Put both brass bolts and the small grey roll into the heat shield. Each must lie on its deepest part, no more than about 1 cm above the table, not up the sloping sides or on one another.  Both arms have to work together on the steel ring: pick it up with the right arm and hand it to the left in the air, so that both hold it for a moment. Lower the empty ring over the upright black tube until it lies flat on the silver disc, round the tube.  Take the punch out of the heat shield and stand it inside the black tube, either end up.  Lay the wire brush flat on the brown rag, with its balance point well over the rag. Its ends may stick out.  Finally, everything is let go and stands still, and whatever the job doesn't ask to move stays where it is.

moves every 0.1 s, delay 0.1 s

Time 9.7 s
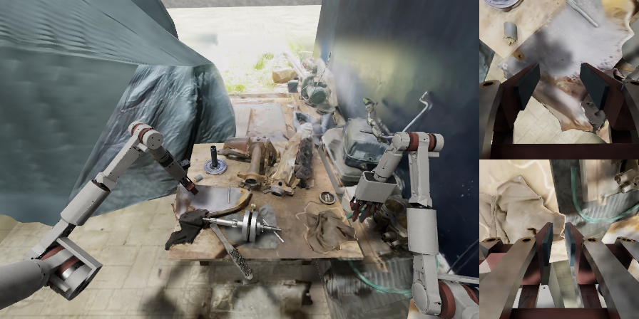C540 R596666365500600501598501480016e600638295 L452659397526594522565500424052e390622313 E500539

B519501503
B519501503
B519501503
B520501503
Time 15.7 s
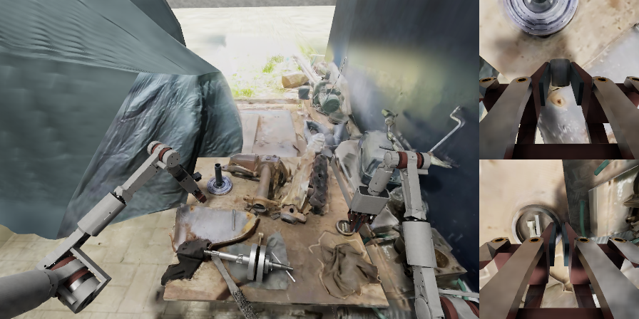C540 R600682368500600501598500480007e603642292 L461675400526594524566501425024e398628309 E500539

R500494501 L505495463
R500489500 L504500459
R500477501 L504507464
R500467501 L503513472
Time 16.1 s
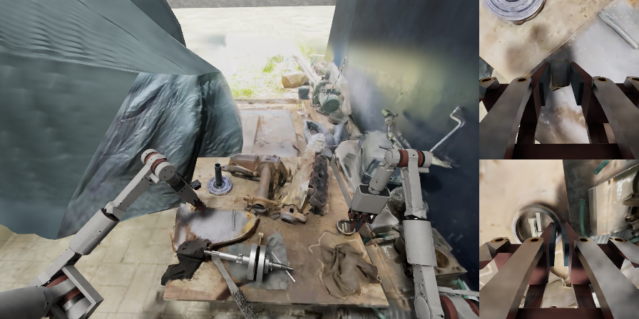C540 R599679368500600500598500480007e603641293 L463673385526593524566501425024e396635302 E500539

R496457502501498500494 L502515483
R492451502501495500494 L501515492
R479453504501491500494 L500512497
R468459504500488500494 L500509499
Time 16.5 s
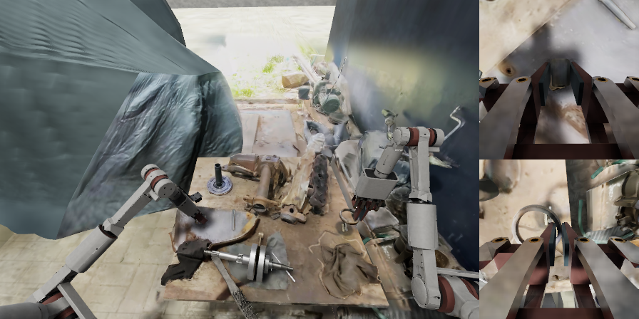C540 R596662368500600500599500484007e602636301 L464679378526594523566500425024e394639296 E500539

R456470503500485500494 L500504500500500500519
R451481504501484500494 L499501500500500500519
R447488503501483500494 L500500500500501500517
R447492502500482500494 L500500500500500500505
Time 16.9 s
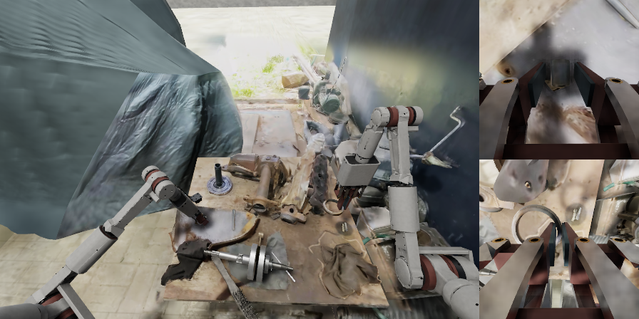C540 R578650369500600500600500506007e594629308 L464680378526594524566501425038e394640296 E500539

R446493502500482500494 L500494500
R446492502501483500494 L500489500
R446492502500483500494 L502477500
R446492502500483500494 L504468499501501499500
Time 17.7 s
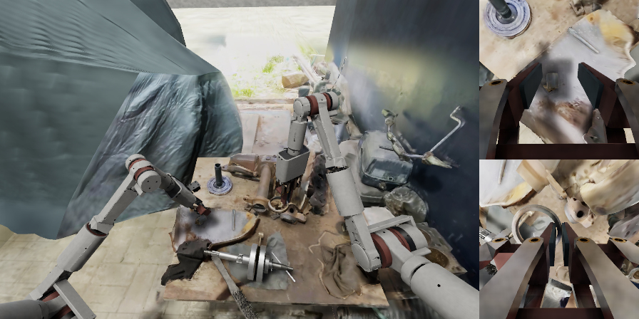C540 R533644370500600500586500551007e570619314 L470658376538587532563501423048e395640295 E500539

R474496500 L548468478514505480520
R483497500 L552471476514505480514
R492498501 L551474476512504482516
R498499500 L549477477510504485510
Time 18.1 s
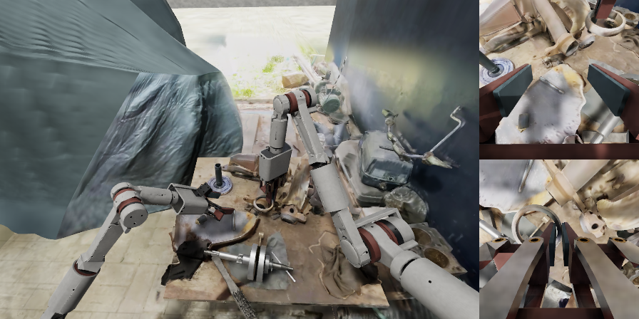C540 R523643370499600500584500555007e563615314 L492644367564562545558500418070e397648281 E500539

L540484484506503492506
L530494490504503499500e501496511
L524495497e513500506
Re506499504 L515500501
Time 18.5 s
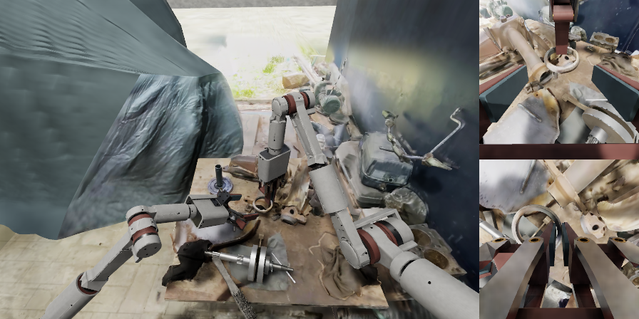C540 R523644370500600500584500555007e563615314 L508640361572551547554500416076e393649279 E500539

Re506499504 L507500502
L502500500
hold
hold
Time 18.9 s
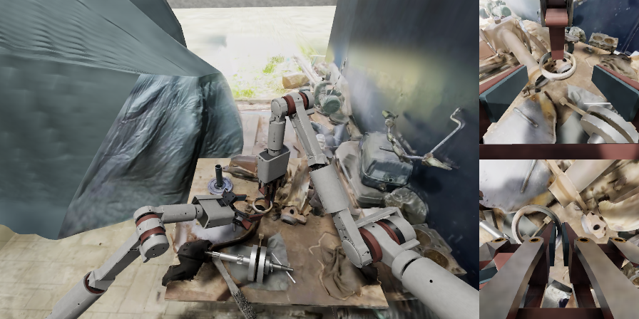C540 R522645370500600500583500555007e564615315 L511640361572551547554500416076e395649280 E500539

L502500502
L504501504
L509505507
L513507509
L514507510500499499500
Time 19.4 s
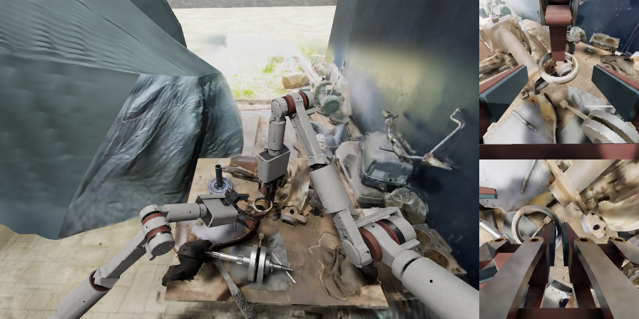C540 R522645370500600500583500555007e564615315 L514642364572551547554500416076e397649281 E500539

L515507511
L511506508
L506504504
L503501502500500500460
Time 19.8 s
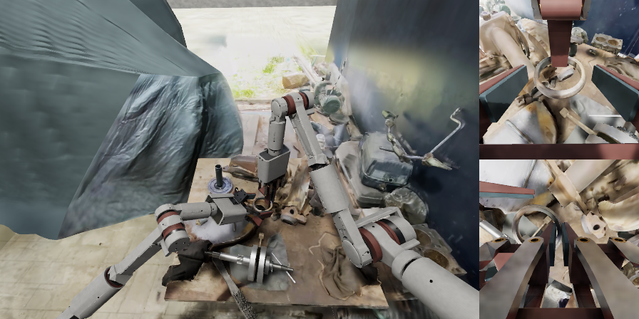C540 R522645370500600500583500555007e564615315 L519645367572550547555499416076e401649281 E500539

L501500501500500500460
L500500500500500500460e504501497
L500500500500500500460
L500499500500500500460
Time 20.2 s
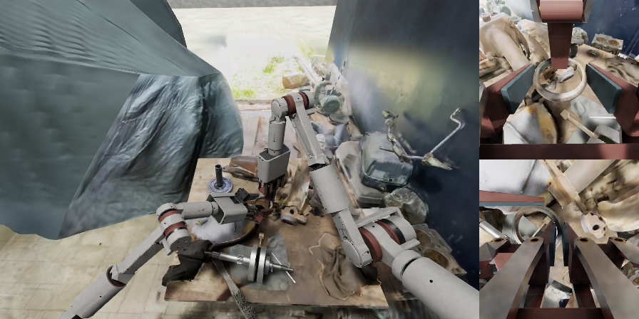C540 R522645370500600500584500555007e564615315 L519645368572550547555500416062e402649281 E500539

L500499500500500500460
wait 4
R500499500500500500516
R500499500500501500516
R500500500500500500513
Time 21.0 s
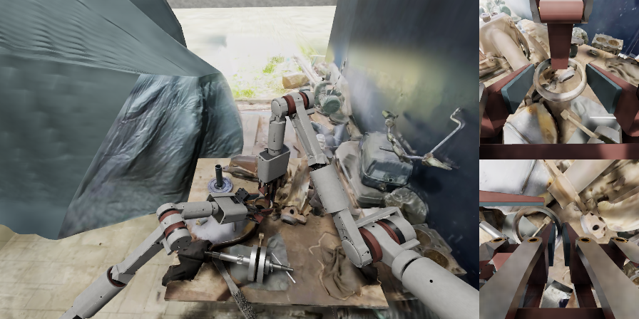C540 R522645370500600500584500555014e564615315 L519645368572550547555500416062e403649281 E500539

hold
hold
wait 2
R500494500
R500489500
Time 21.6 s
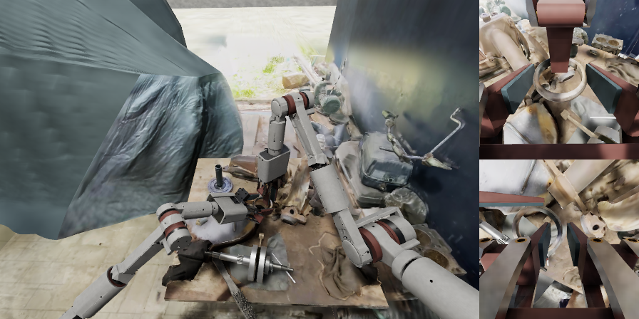C540 R522644370500600500584500555021e564615315 L519645368572550547555500416062e403649281 E500539

R500478500
R501470498
R506478479 L497499504
R512490461 L493500509
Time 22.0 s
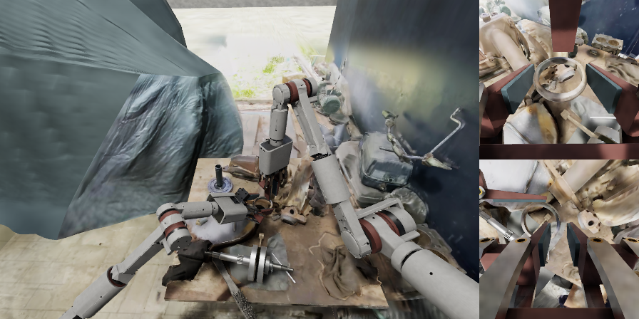C540 R523635368500600500584500555021e564612316 L519645368573550547555500416062e402649282 E500539

R512504450501501501508 L486500518
R510512445503501502508 L481500526500498500490
R498519445504500502511 L474500537500493501490
R487524447504500502507e501535464 L469500543500490501490
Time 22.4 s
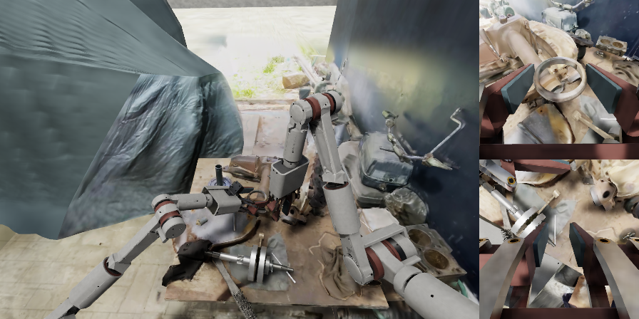C541 R525636344498600503584500555029e563624304 L511643374572550549557499418062e398647281 E500539

R477526450504500503511e498532462 L464499549501487500490
R471527455505500503508 L463500550500485500490
R468529455504500503508 L464500551500485500490
R466528454504500503500 L464498552501485500490
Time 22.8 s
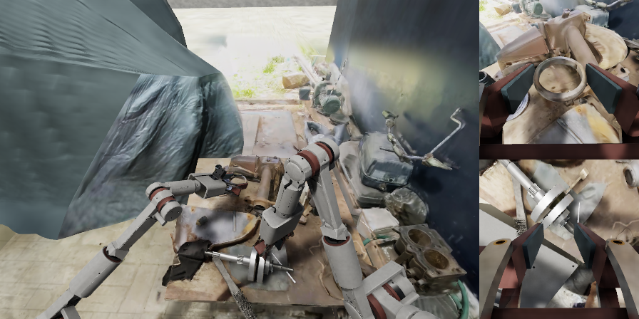C541 R515647324494599511584500554040e562637288 L495645395559550563573500431062e398645284 E500539

R470528459503500502500e500519465 L465500548500486500490
R472530462502500501500e505517470 L467501545500488500490
R480528474 L474503536500494500490
R486526483 L480505529500497500490
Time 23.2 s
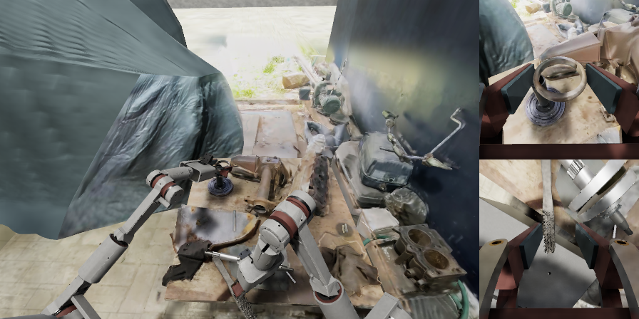C541 R502659307490598516584500554043e561645273 L481645414547550573584500446062e401643288 E500539

R493521491 L486506519
R497514497e511503501 L493510508
R499507500e509501505 L498505503
R501502502 L499501501
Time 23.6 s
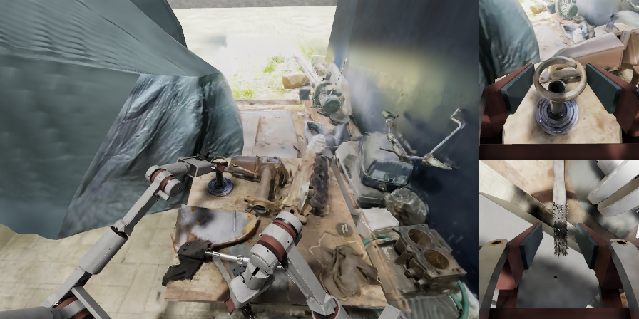C541 R499667304490598515585500553043e563648268 L477648421545550574585500448062e400641290 E500539

hold
hold
R500501500 L499503500
R501503500 L499507501
R501506501 L499513502
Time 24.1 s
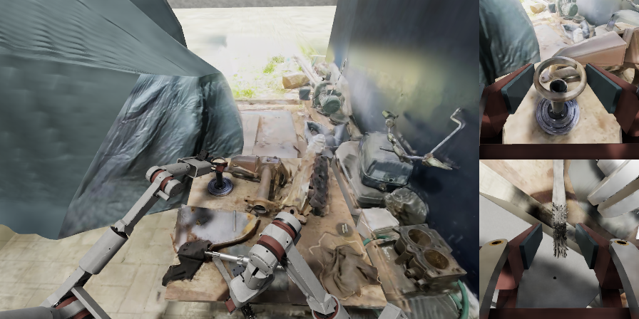C541 R499667304490598515585500553043e564648269 L476648422545549574585500448062e400641290 E500539

R500509501e511501504 L499519501
R500513502500499501500e514502504 L498527500
R501515504 L499533500
R501517503 L500536499
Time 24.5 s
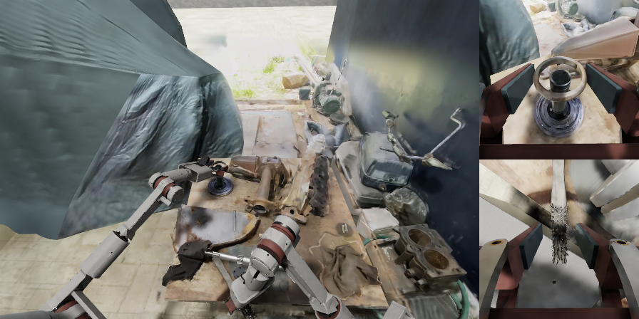C541 R499672305489598516584500554043e568649269 L476656423546549574585500448062e400642288 E500539

R500519502 L500536499
R500517502 L499532499
R500514501e508501502 L499528499
R500510501e508500504 L500521500
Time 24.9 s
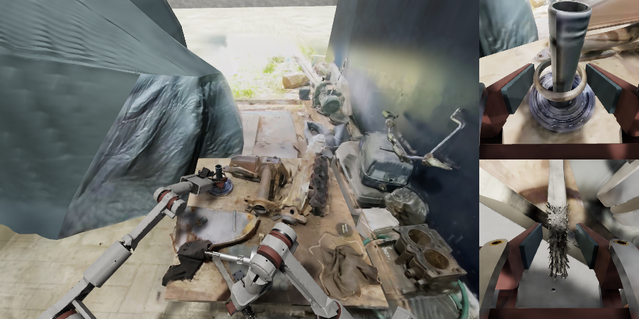C541 R498679306489598515584501554043e572651267 L475671423545549574585501448062e400645284 E500539

R501508501 L500514500
R500505501 L500509500
R500504500 L500507500
R500502500 L500504500
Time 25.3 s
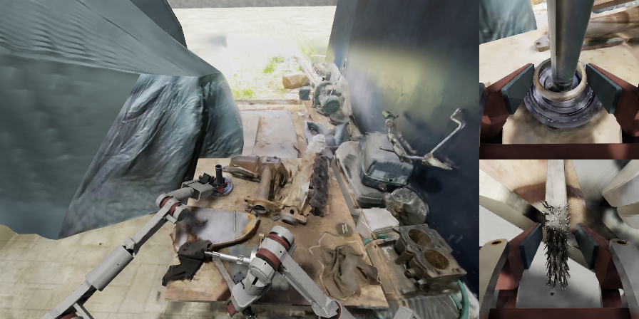C541 R498682307489598516584500554043e574651268 L475677423545550574585501448062e400645283 E500539

hold
hold
hold
R500500501500500500460 L500499500500500500514
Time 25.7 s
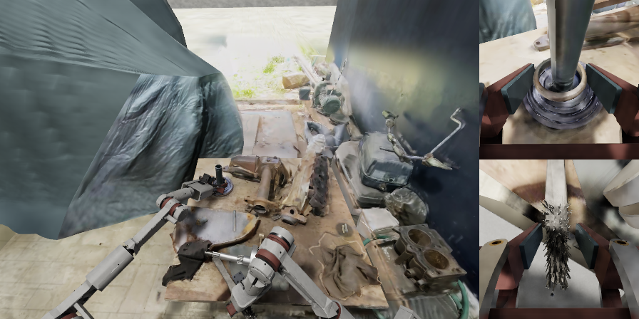C541 R498683307489598516584500554043e574651268 L475678423545550574585501448062e400645283 E500539

R500500500500500500460 L500500500500500500512
R500499500500500500470 L500500500500500500511
R500499500500500500476
R500499500500500500476
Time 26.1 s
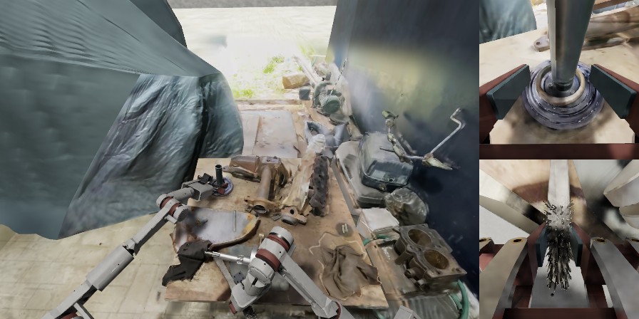C541 R498683307489598515584501554025e574651268 L475678423545549574585501448072e400645283 E500539

R500500500500500500476
hold
R502496496 L498497497
R505493493 L496495495
R511494482 L493491490
R517495472 L491487485
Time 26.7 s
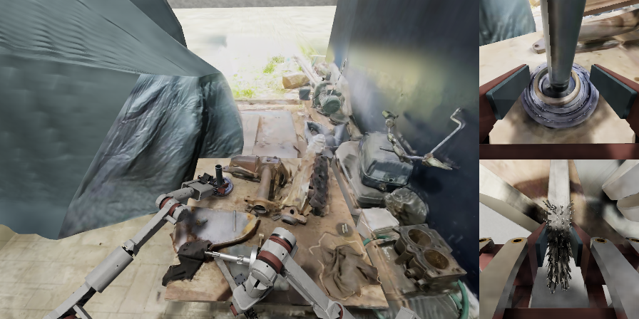C541 R500681304489598516584500554025e575652267 L475675421546549574585500448072e400646282 E500539

R522489464 L489483478
R525483459501500500490 L488479473
R516462473503500500490 L498480467490494503495
R506443489504500500490 L507483462480487506495
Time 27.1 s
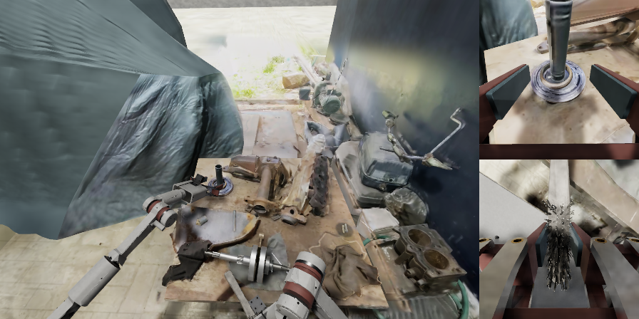C541 R510675289490598516584499554025e578654261 L469670411542553573586500450072e398648277 E500539

R508440505505500501490 L522480462476483505480
R517447511504500500490 L528485464473481506483
R535474521505500500490e531477566 L532483466473481507474
R548499529503500498490e596453594 L532484465473481508484e552448544
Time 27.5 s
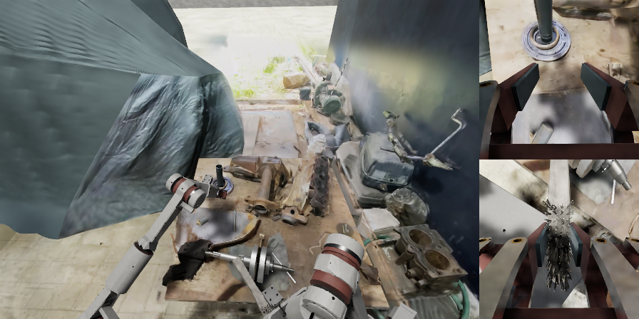C541 R516653290490597521584497554025e571647274 L475666393517582554597495477051e420644284 E500539

R538505524502501496490 L520489482486490504490e513464531
R517499512502501497490 L505491499
Re503496504 L499498501
hold
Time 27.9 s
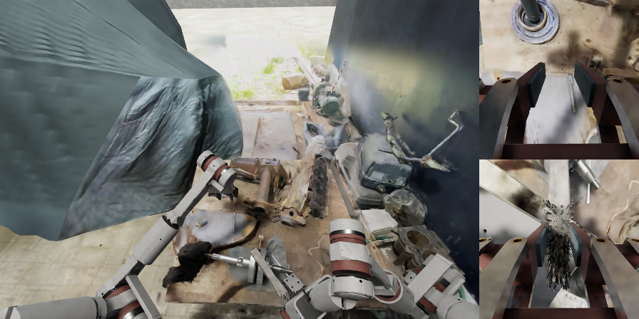C540 R526658295493597523585493553025e589640293 L482664386508591541599496489038e429635294 E500539

hold
hold
hold
R503500504 L501500499
R506500507 L501501498
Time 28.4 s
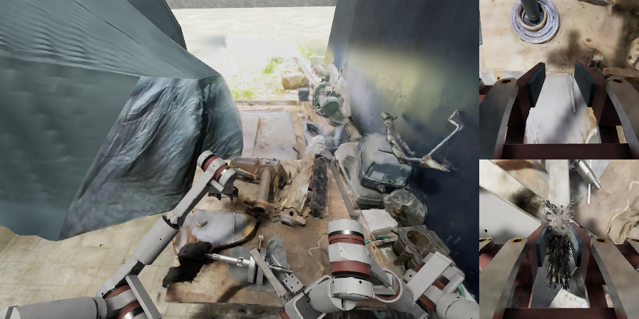C540 R526658296493597524585493553025e590639294 L482665386508591541599496489038e429635294 E500539

R513500514 L503501495498499500495e487495511
R519499520 L504501492497498500495e485492515
R526499527 L505502490496497502491
R531499534 L507503488495496502493
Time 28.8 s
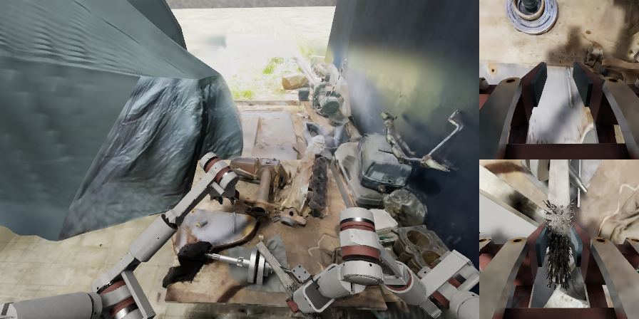C540 R532657302493597524584493554025e599638295 L482667383506593537600497492033e426634297 E500539

R539501536 L509505486494495501491e502490511
R544504536 L511507484493495502494e500487514
R550508531e555495479 L509513491495496502500
R553511526e554496471 L508521495496497501500
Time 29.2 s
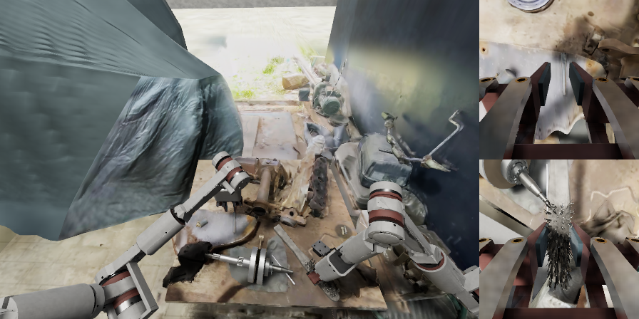C540 R547658317492597524584493554025e621634293 L486670377501596529600499500024e427630300 E500539

R554515517502501499490 L505523500e492496507
R555517512504501499490 L502523505e485495510
R550522506504501499490 L499520507
R547526503504501499490 L499517506
